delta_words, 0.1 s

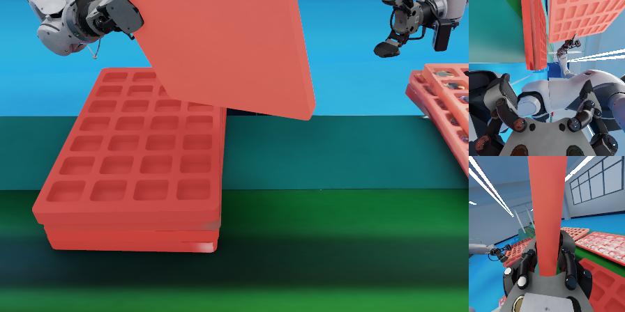R -156 223 655, 76 -39 -52, -42 31 -85, 31. L 353 379 922, -85 11 -51, -13 -99 0, 119. Camera 602, 0 64 76, 100 0 0

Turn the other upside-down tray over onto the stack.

R left 9 up 1 away 8 tipaway 9 ccw 2 close 31 L right 0 tipaway 0 open 1
